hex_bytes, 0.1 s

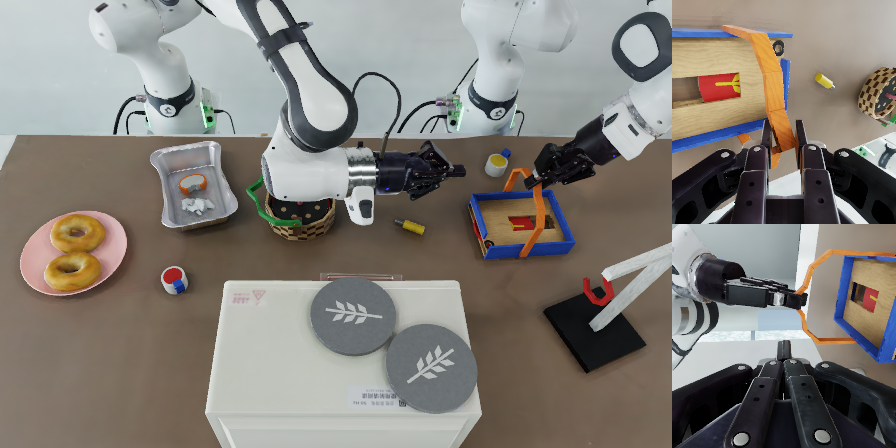R 240 688 633, 97 14 20, -13 99 -6, 0. L 395 729 643, -53 85 3, -84 -52 -15, 21. Camera 887, 2 80 59, 100 -3 0

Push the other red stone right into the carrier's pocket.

800800800800800800FF77FB7FE807800800800FEB
